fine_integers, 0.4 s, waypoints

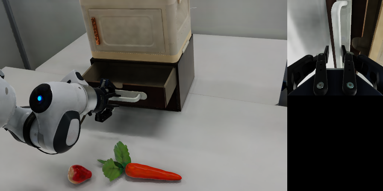R 726 -8 158, 82 6 -56, 56 5 83, 32. Camera 59 -615 751, 67 50 -55, 52 -84 -12
72607,-809,15800,15775,17093,8991,3191

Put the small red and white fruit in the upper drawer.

72541,-678,16361,15924,17192,8778,3228
